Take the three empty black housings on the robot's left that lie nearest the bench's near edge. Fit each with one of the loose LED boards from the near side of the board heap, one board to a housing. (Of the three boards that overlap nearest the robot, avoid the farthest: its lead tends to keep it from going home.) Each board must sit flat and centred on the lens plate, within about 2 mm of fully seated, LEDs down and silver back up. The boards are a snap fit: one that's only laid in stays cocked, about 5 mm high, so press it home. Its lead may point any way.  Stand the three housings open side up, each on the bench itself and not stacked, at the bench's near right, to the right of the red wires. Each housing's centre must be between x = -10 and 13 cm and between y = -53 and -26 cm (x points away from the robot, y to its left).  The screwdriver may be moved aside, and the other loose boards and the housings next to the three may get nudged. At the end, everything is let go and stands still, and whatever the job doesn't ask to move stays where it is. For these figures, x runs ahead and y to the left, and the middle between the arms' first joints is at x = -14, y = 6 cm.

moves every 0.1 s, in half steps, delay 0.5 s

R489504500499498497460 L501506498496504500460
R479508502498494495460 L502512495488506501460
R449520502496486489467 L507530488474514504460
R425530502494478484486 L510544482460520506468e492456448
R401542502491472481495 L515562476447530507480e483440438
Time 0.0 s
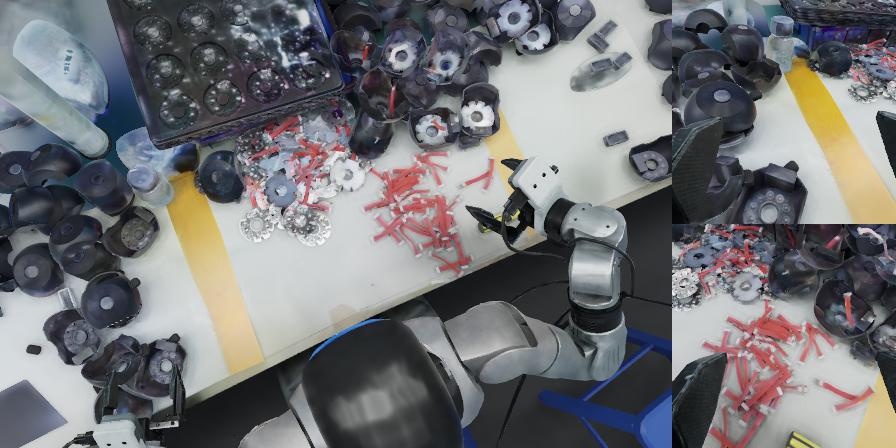C580 R554696299437559551564502577082e585688240 L432698233490526596599492512082e476706183

R389552499488468477500 L518570475441536509492
R397552496486472477500e471494605 L517566477447534507500
R412550492484476476500e464490596 L511562474448528508500
R429544486485480480500 L507544479463520505500e477448472
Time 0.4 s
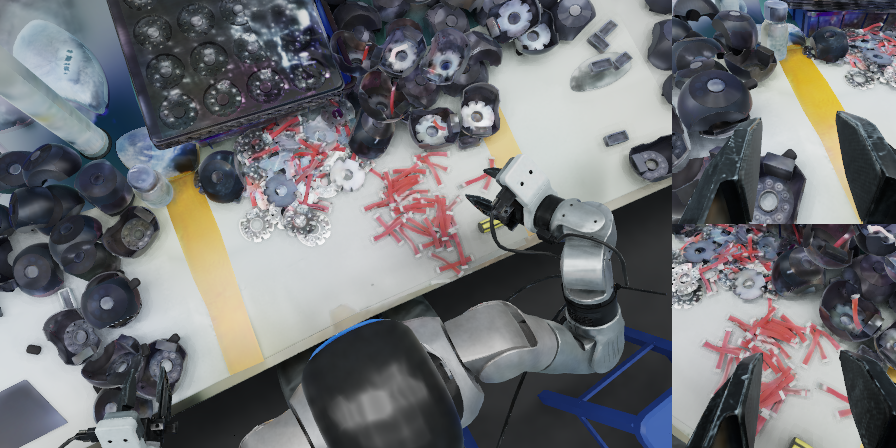C580 R549698300437562548561500579039e585688244 L433702231495535593600494507032e475704181

R439538489486482483500 L505530485474514504500e482450477
R441534489488482484500 L502512495490506502500
R438528492488482484500
R430530491487480481500 L496496500
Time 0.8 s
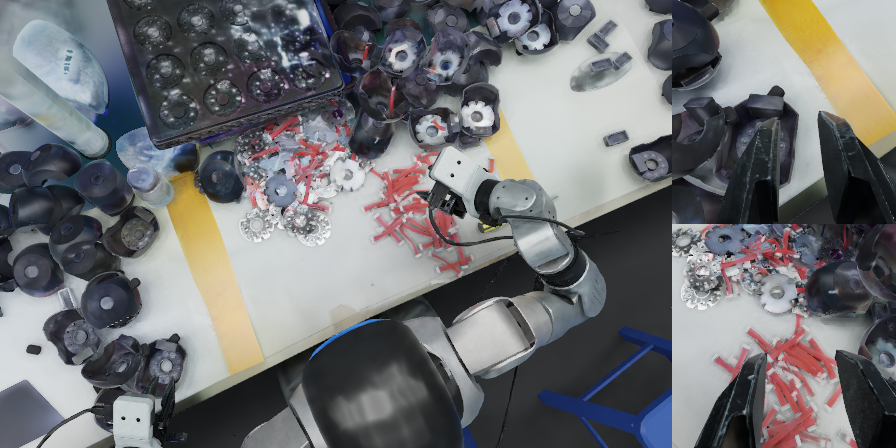C580 R530704302438570535546496588036e581688261 L436713227510564576599497489018e471695172

R425532491485480478500 L496496498e496478489
R419532491484478476500 L496496498e496474489
R417534490483478475500 L497496501
R416534492483478473500 L497496503
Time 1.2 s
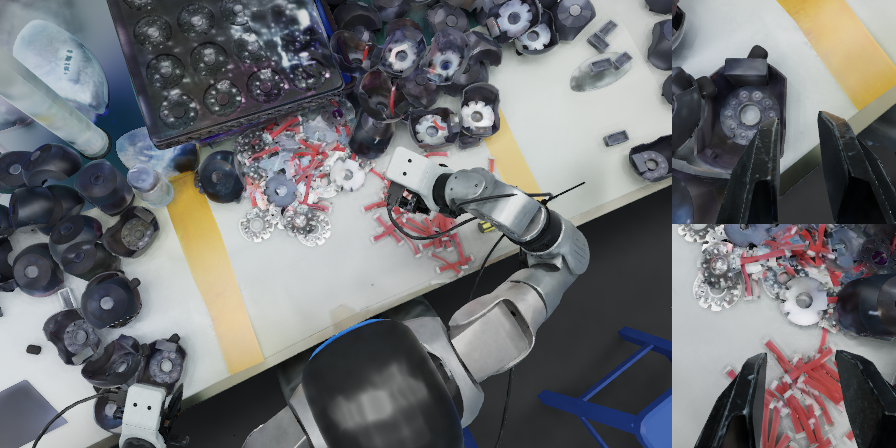C580 R519709302442578525536497593036e574685274 L437718225515575564598497481018e468688169

R414532497486478472500
R415528504488480473500
R418524508490482474500
R439518510493488482500e416444507 Le496482494
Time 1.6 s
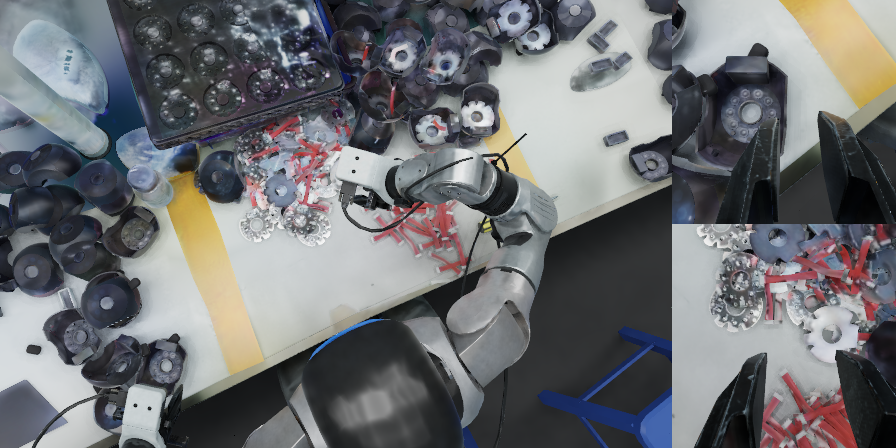C580 R506712301448584514526499597036e563682284 L437718224514576564598497481018e468685168

R458510512499492488500e441454500 Le496482494
R478502510
R483494499
R486486502
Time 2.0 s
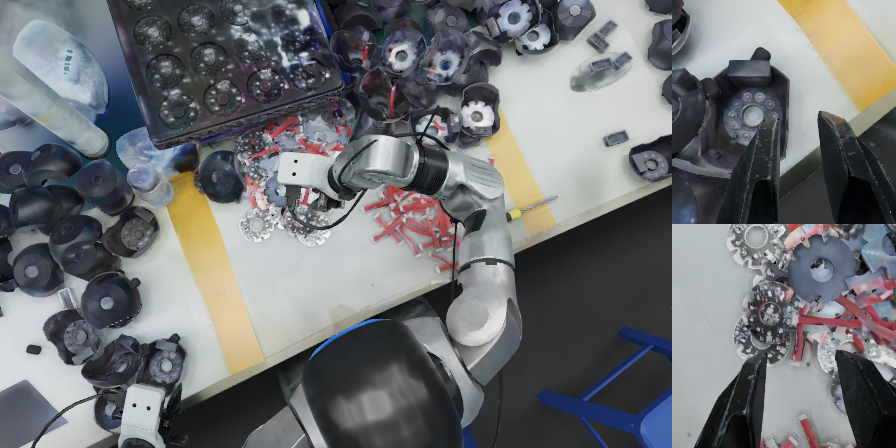C580 R489718299462592496510508599036e543675292 L437718225514575565598498481018e468685168

R484482502
R486480502
R484478502503498503500
R487484501
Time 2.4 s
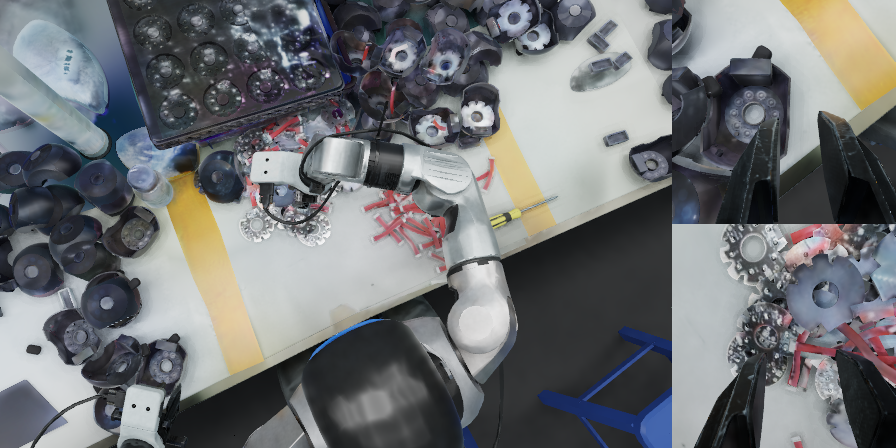C580 R484722300471595492507510599036e533669293 L436718225514575565598498481018e467683167

R493490501
hold
hold
hold
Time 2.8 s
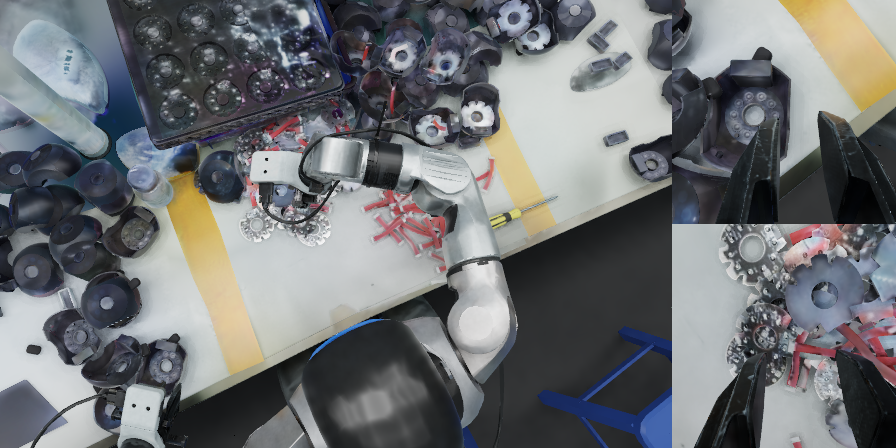C580 R483722301470595493506510599036e532669293 L436718225514575565598498481018e467683167

hold
hold
hold
R494506499501500503500 L498510504
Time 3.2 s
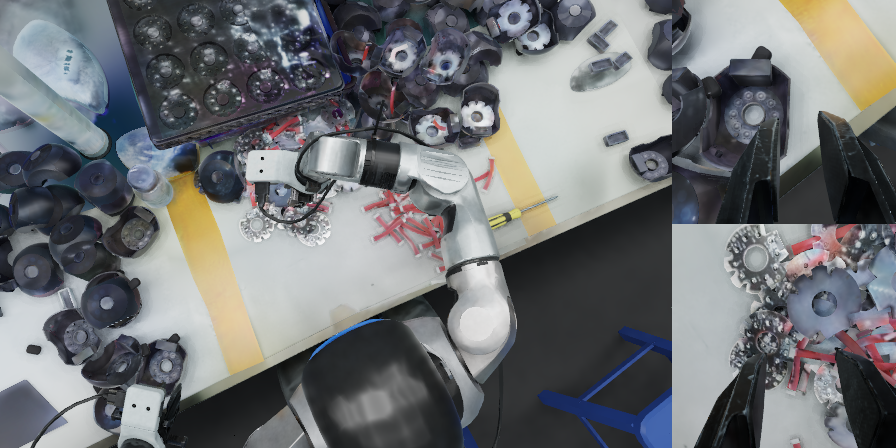C580 R482720301470595493506510599036e531668293 L437718225514575565598498481018e467683167

R487514499 L499518506
R474530500504498506500 L498538514499502502500
R465544500504498506500 L497552521496502505500
R472554503505500504500 L498558523
R482554505 L502556521
R491550505 L501550518
R494546504 L502544514
R497538503 L503536512
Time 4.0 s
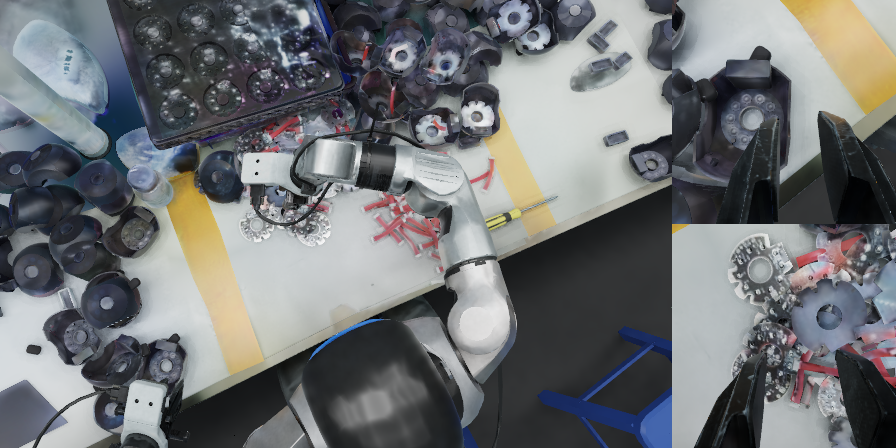C580 R479721300468594492505510599036e530669292 L437720226514575565598498481018e467684168

R497534501 L504528511
R500522500503498499475 L503516508499502502482
R503514499503498499475 L502506505501502503482
R502508501503498499485 L500502504501500503493
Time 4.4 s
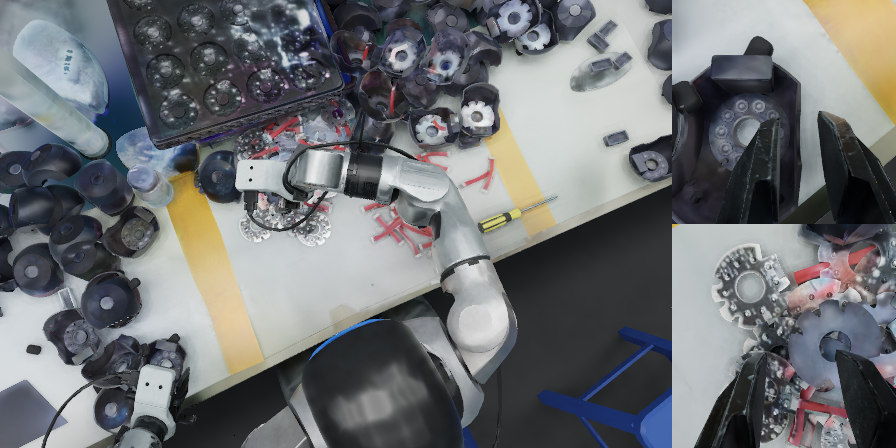C580 R475730300466594493506509599036e527674290 L436730230514576563598498481018e465688171

R504508500503498499493 L500500504
R504508500501498498493 L500500504
R503508499501498498493
R503508499
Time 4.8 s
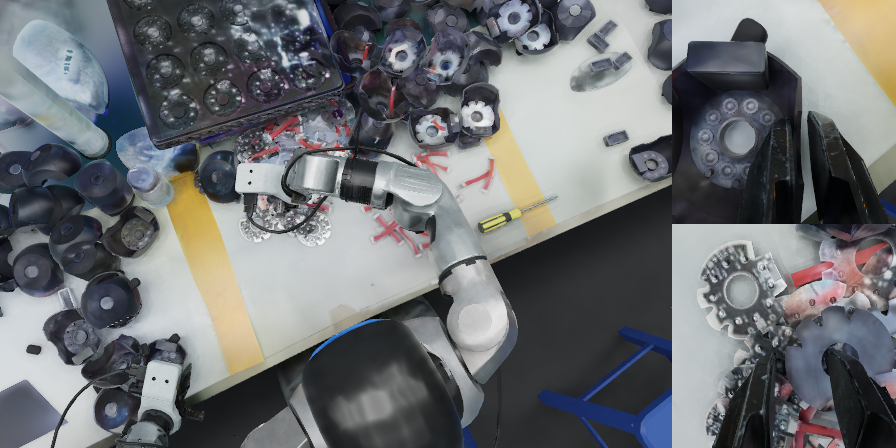C580 R474734300465594494506509599023e526676289 L437735231514577563598498481005e465690172

R503506499
R503494499 L511494500
R503482497 L520486500
R506458492 L533468506
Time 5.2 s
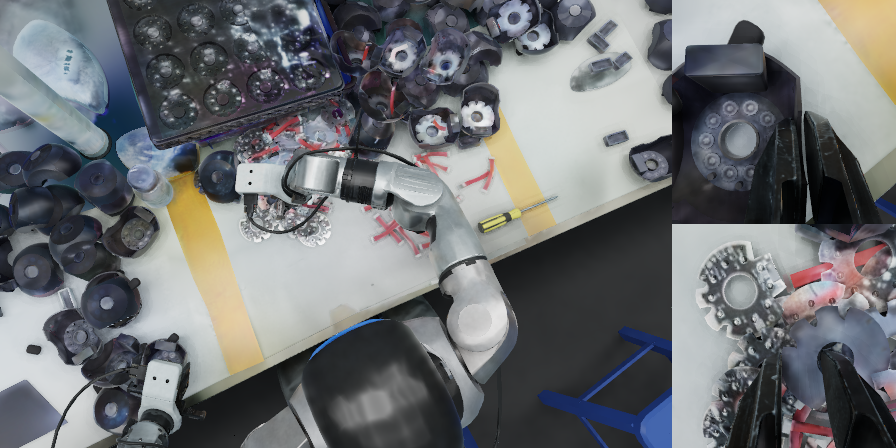C580 R474735300465593494505508600019e526676289 L437735231513577563598499481003e465690172

R503436488 L538454508
R498436484 L533452510
R499448482 L522458510
R497468488 L508474506
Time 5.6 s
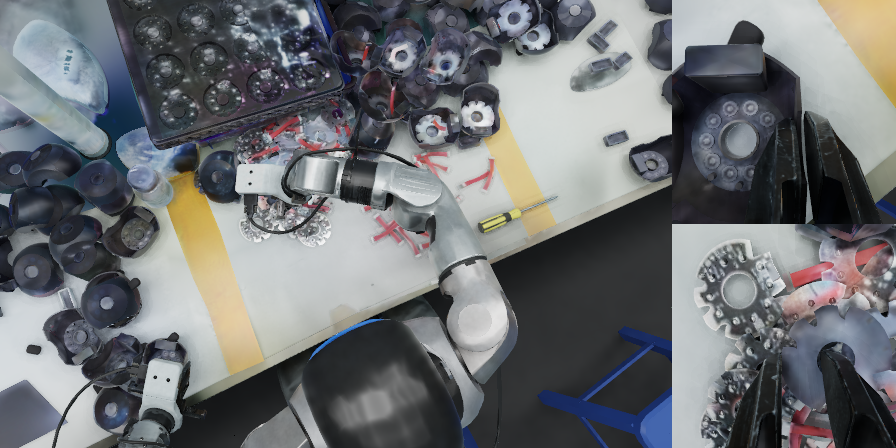C580 R475735300466594494505508600019e526676289 L438735231513577563598499481003e466690171

R494480493 L505486504
R493486497 L502494501
R492488499 L502496501
R492488499
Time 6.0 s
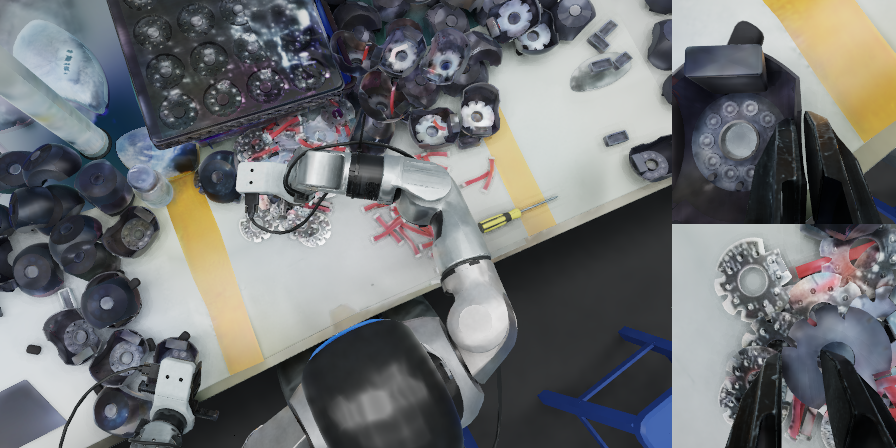C580 R476728299467594495505507600019e528673290 L443729232513577563598500481003e468688169

R492488499
R494490499
R496494500
hold
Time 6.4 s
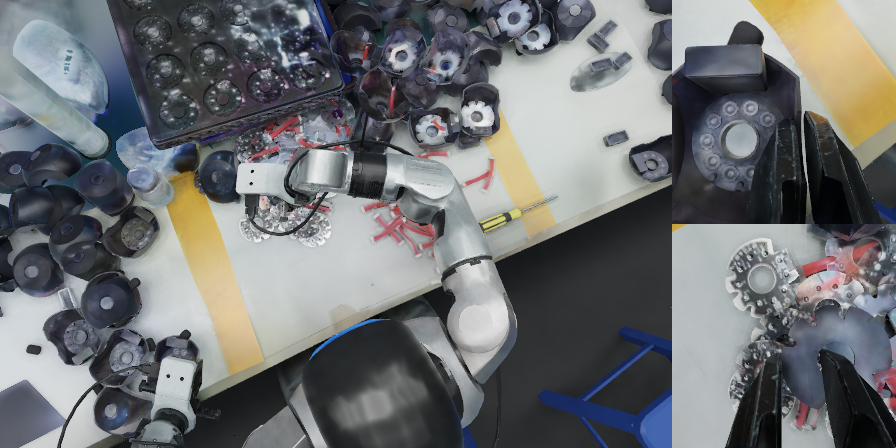C580 R477726298468594495505507600019e528672291 L444727233512577563598499481003e468688169

hold
hold
hold
L501500512
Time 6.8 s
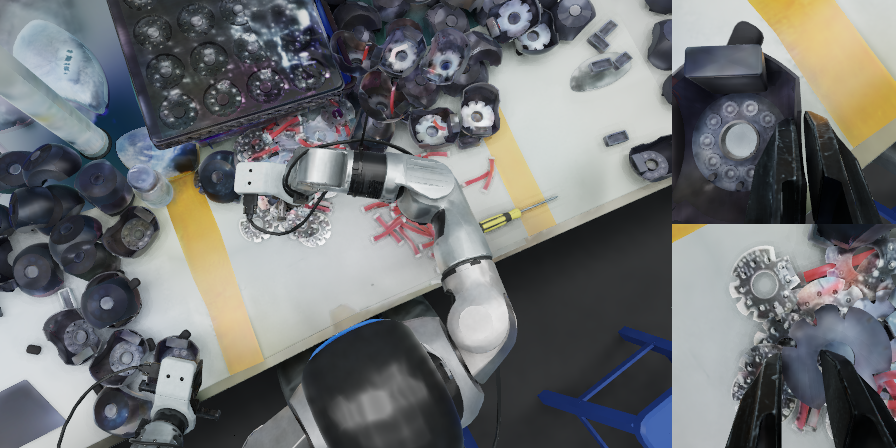C580 R476724298466594495505507600019e528672291 L444726233512577563598500481003e468688169

L503500523501498498498
L508504552500492496498
L514506574500488496498
L522510588498486495498
L530516590494484493498
L543520582492484492498
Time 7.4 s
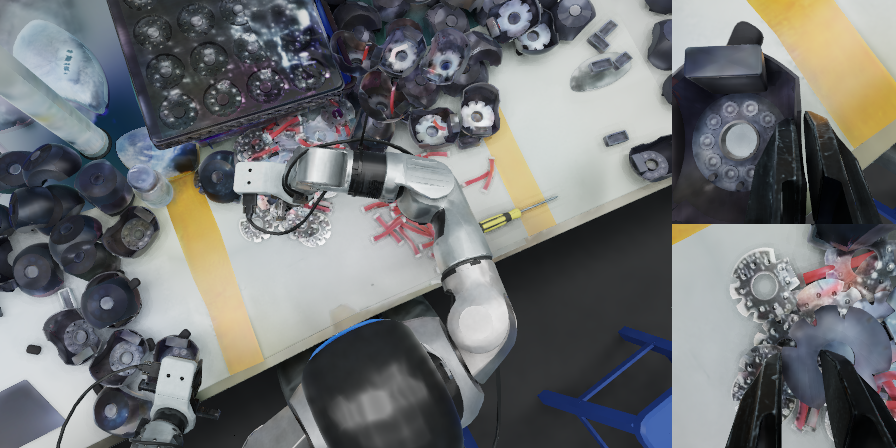C580 R476724298466594495505507600019e528671291 L444726233512577563598500481003e467688170

L551522573492486492498
L550522550492490494498
L543516536493492497498
L536512522494494499498
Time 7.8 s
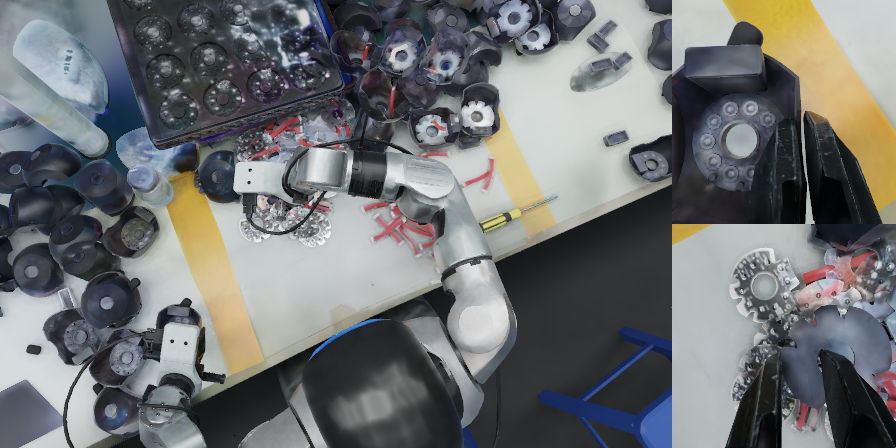C580 R476724298466594495505508600019e528671291 L445725248508574566599501487003e460695179

L536508522496496498498
L538504523
L543502527498498495498
L542502525498498495498
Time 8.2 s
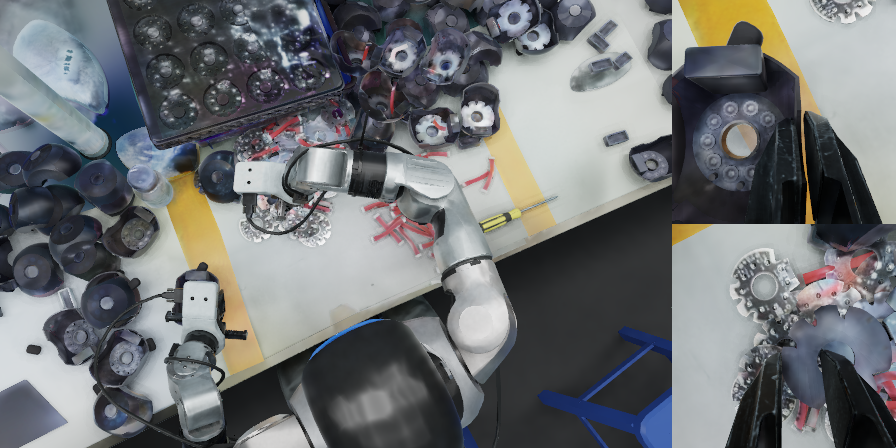C580 R476724298466594495505508600019e528671291 L452727261505575566600497496003e457704195

L545504526498498495498
L549504528500498496498
L554506532500498496498
L547516527
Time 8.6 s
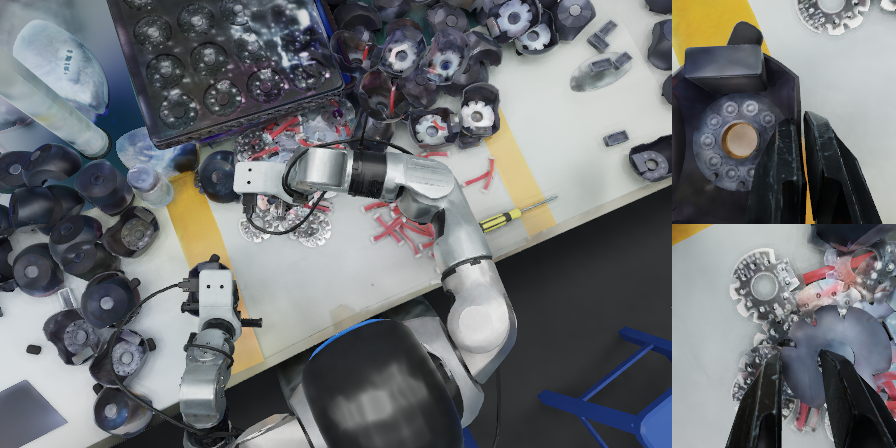C580 R476724298466594495505508600019e528671291 L457728265501576565600499500003e457706200

L538526523498502499498e504502506
L520530515e488492488
L515528511
L511516509503502499517
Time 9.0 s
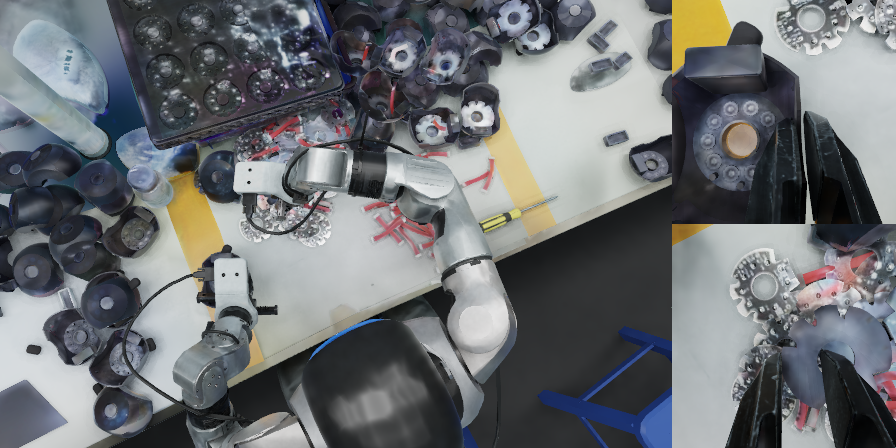C580 R476724298466594495505508600019e528671291 L463729269499576565600497504003e458708206

L507506510503502499517
L508500508503502499513
L507500505
L507500505
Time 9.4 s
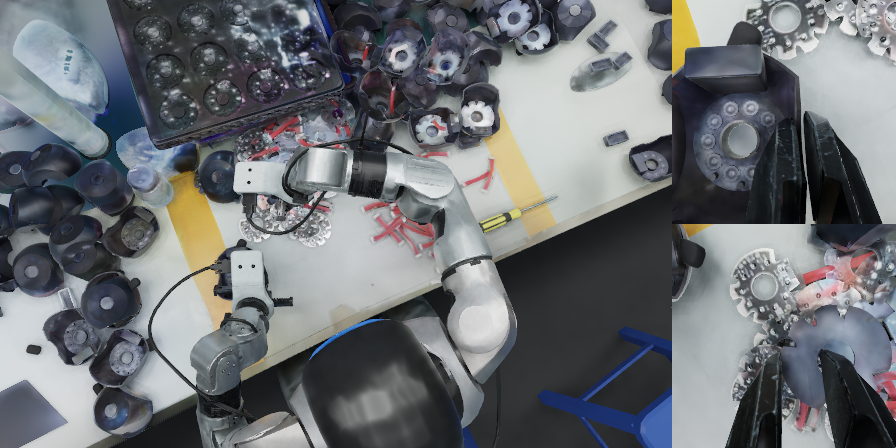C580 R476724298466594495505508600019e528671291 L467733272499577564600497505003e459709207

L507498505
L505498504
L503498503
hold
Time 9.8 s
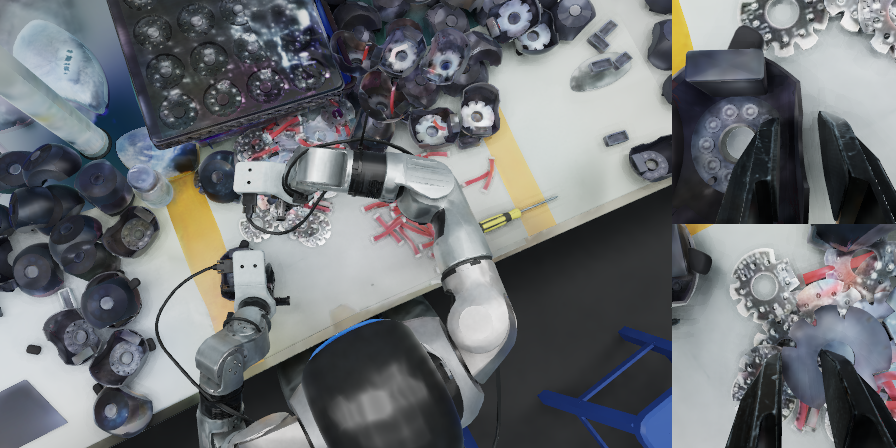C580 R476724298466594495505508600019e528671291 L468735272500576565600496506018e459708205

hold
hold
hold
L501488498502500501500
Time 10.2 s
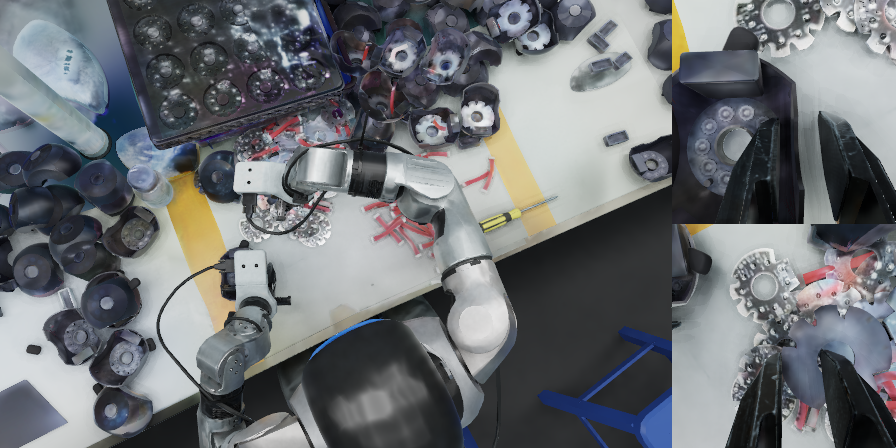C580 R476724298466594495505508600019e528671291 L468735272500576565600496505018e459708205

L500476496504500500500
L497448488513498501540
L494426484522496501540e475480472
L472426475531482503540e485476434
L451436472539468502531
R500500489500496500490 L437444479544460500519
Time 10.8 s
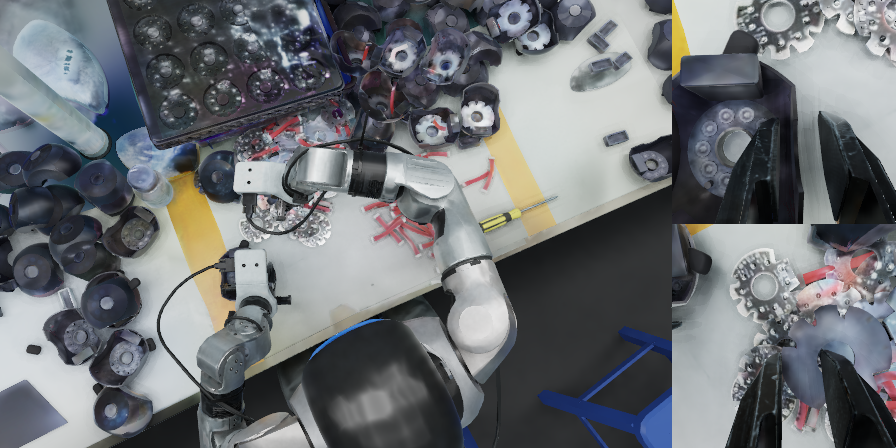C580 R476724298466594495505508600019e528671291 L468734272500576565600496505018e458708205

R498498479500494500490 L423444486543458506507
R494494449498484504504 L420446482542458508500
R494492425494476504500e502498501 L420446478544456509500
R488486394493464506490e495500498 L414444458545450513500
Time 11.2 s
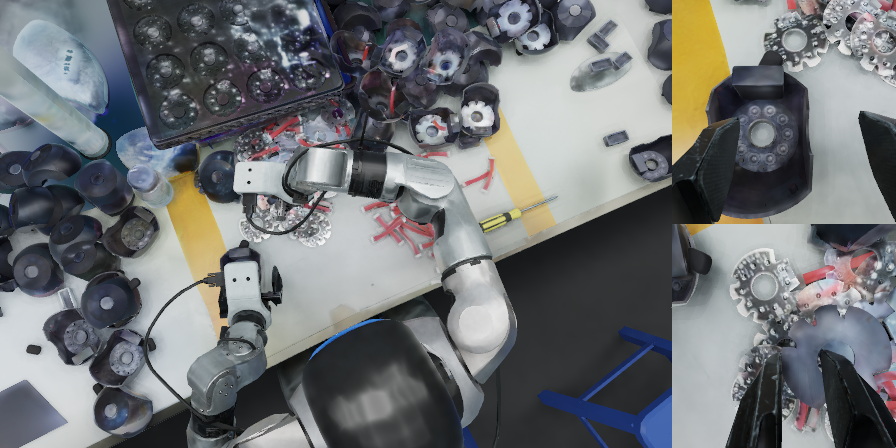C580 R476724298466594495505508600019e528672291 L465725269495568573599496511069e457706199

R487484376493458506490 L403446438545442513500
R487486381493460506504 L399458407534442517500
R492486394494464504500 L402470389522444519500
R496490429495476502490 L415484375509450519500
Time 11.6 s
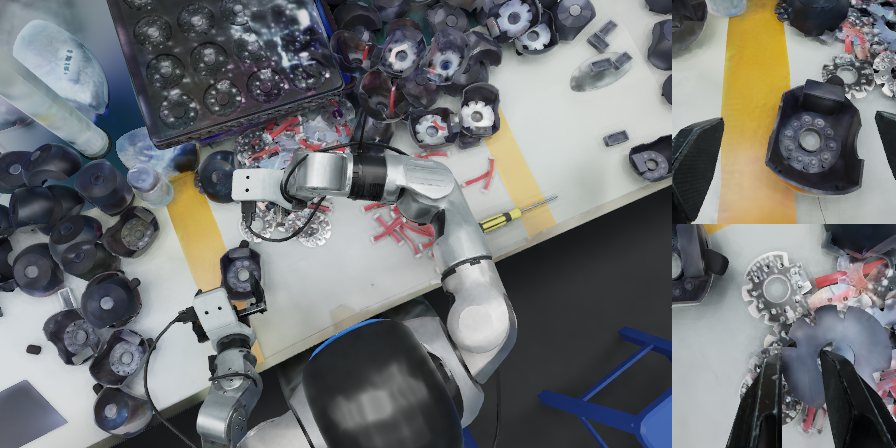C580 R475723294465594493499507600019e528672291 L454719264475552582593491535081e466703184

R498494449495484502490e489486500 L426494369501456518500
R500496476497492501504e498480504 L436504363493460516500e551448472
R503500484 L440508358489462515500e542456479
R505506489496498498490 L448508370488468512500
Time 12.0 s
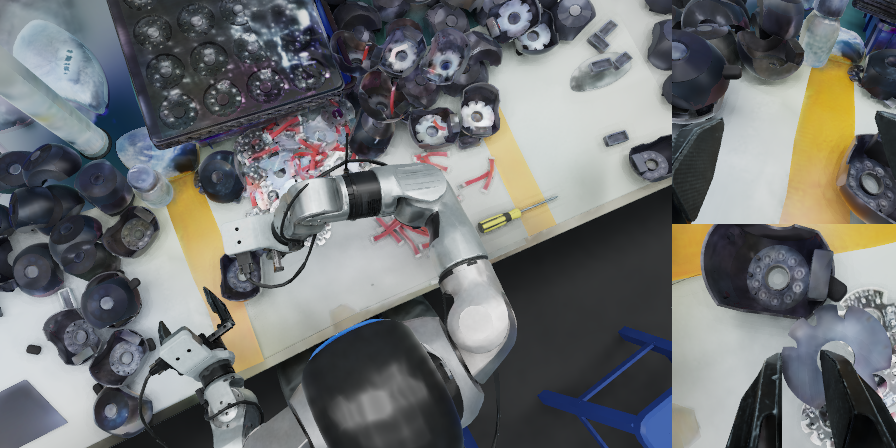C580 R472720275464592483476509597019e525672290 L438713252445532577577484561081e480698174

R502502495 L454508381490470509500
R502502496498500499504 L468504414490480507500
R502502496 L478502436491484505500
R502502496498502499490e503488503 L488500462494492504500
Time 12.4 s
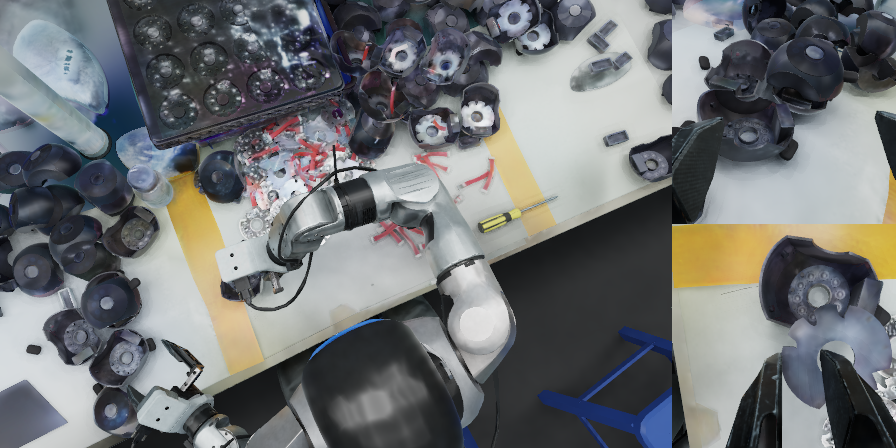C580 R471719268465591479467509594019e523671289 L426713230424526559559490580081e491691169

Re503488503 L495498476495494502500
R502500496498500499504 L498498484
L499496487
R499500502500500500490 L499496488
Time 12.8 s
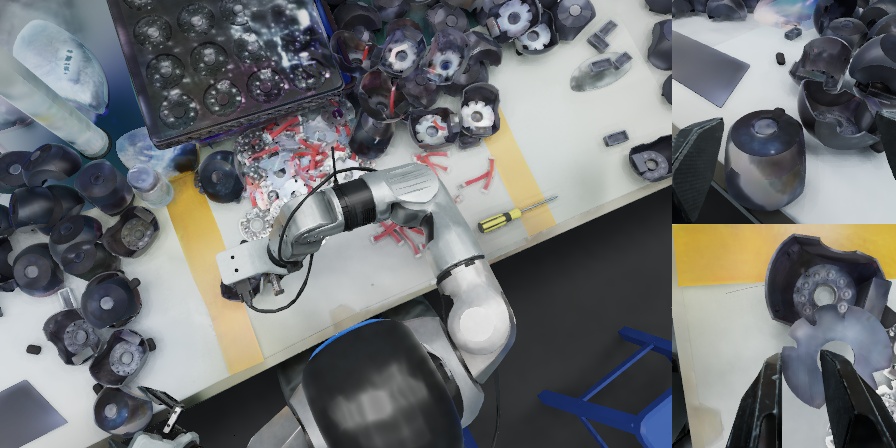C580 R471719267465591478467510594019e523670289 L419715214415525546547496588081e495688168

L500496489
R498500504500500500504 L500496491
L500496496
R499498502502500501490
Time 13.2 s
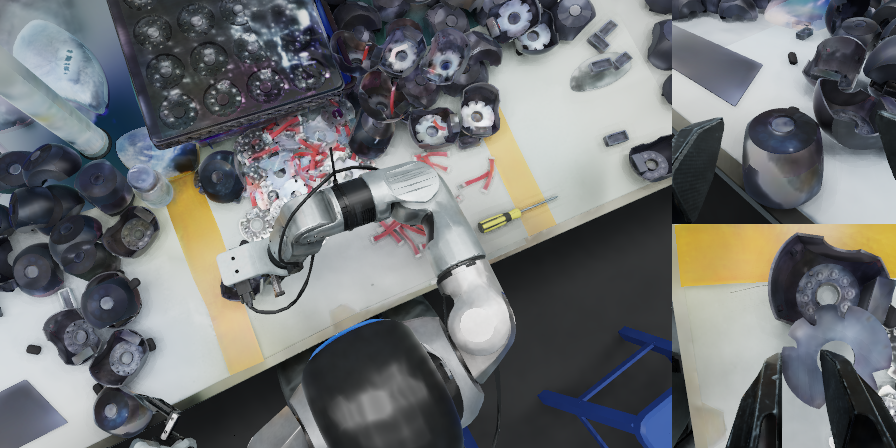C580 R471719267465591477467511594019e523669290 L418716211414525544545497589081e495688168

hold
R499500502502500501504
hold
R501500498500500500490
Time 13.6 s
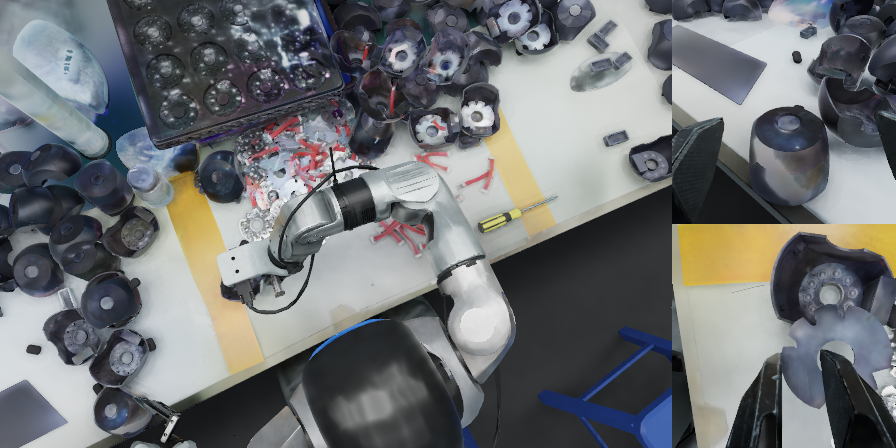C580 R471719266466591476467512594019e523669290 L418716210413525543544498590081e495687168

hold
R500500500500500500504
hold
R501500498498500499490
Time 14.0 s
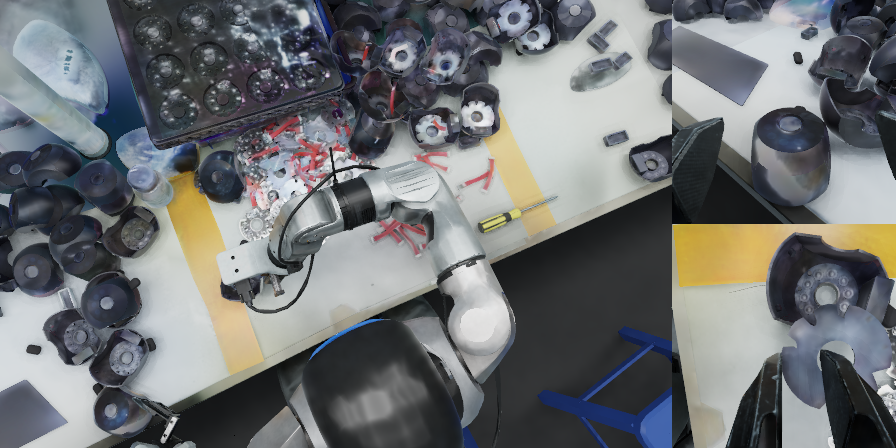C580 R471719267465591478467510594019e523669290 L418715210413525543544499590081e496687167

hold
R500500500500500500504
R490502498
R483506495500502500490
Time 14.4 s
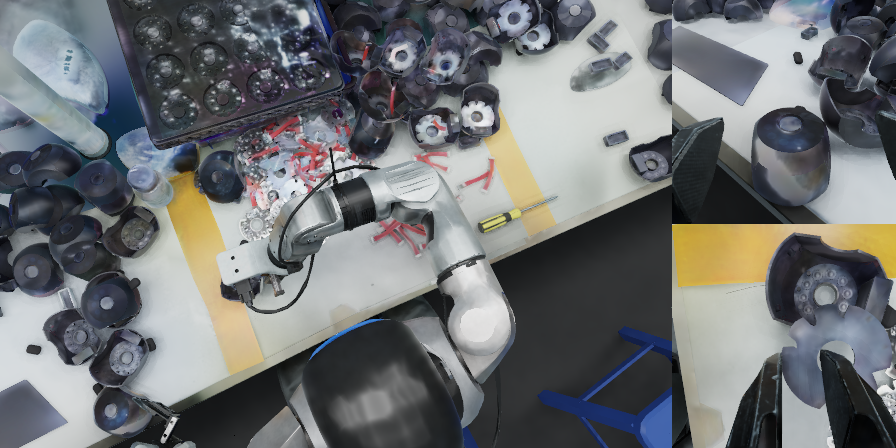C580 R471719267465591478467510594019e523669290 L418715210413525543544499590081e496687167

R460512487503502499490
R443518481505504498504
R445528487505504498500
R461538498502506496490
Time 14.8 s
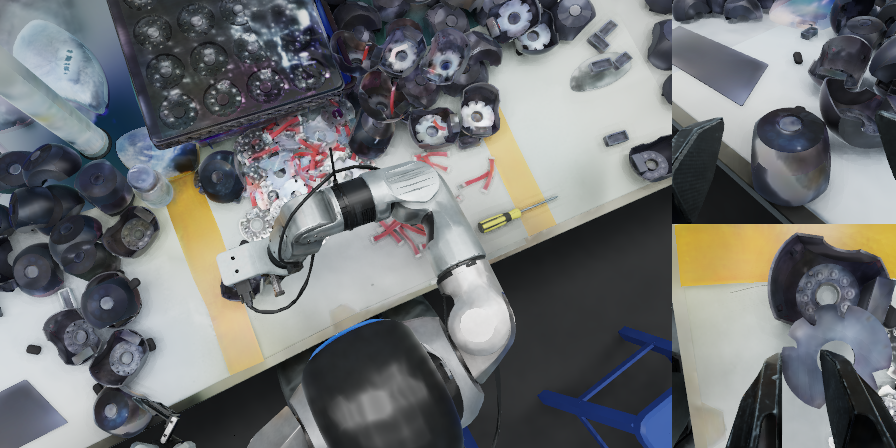C580 R471719267465591477467511594019e522669289 L418715210413525543544499590081e496687167

R482544507
R490546507498502499504
R498542505
R498538504498498499490
